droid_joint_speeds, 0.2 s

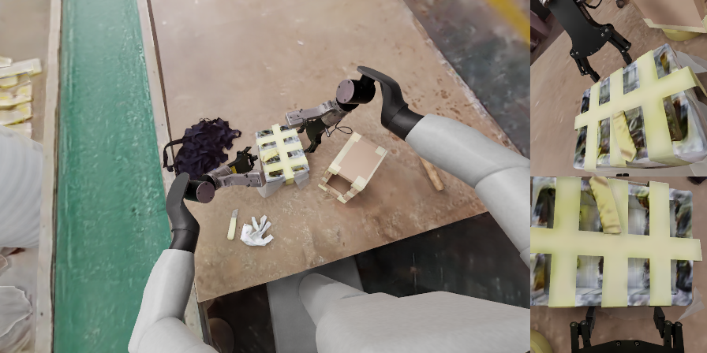R joints 68 9 -76 -40 8 15 65, 553 -9 75, 4 41 -91, 99 9 8, 71. L joints -22 43 34 -75 10 -18 -37, 522 179 66, 52 -66 -54, -76 -7 -64, 0. Camera 186 164 778, 34 -1 -94, -17 -98 -5

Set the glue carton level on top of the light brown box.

[-0.05, -0.07, -0.01, 0.15, -0.01, -0.10, -0.06, 0.00, -0.01, -0.06, 0.03, 0.12, 0.05, -0.07, 0.05, 0.98]
